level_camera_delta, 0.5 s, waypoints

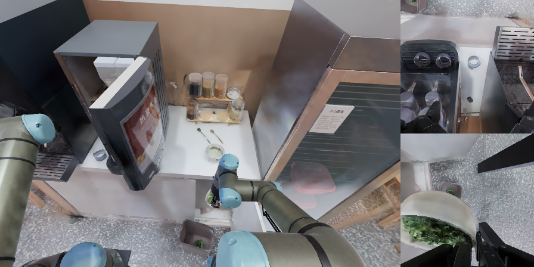R 95 915 386, -13 98 -13, -11 -15 -98, 7. L -557 525 500, 2 86 51, -100 0 4, 88. Camera 969, 2 73 69, 100 -3 0

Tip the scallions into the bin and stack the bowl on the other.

R551640497494458482493 L500500500
